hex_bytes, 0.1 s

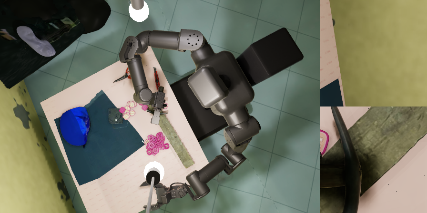R -13 1450 187, 0 100 1, -98 0 20, 27. L -114 1311 -333, -96 24 -17, -18 0 98, 108. Camera 1512, 0 99 13, 100 0 0

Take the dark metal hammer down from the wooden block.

8137907947E7806760FFF800800800800800800000
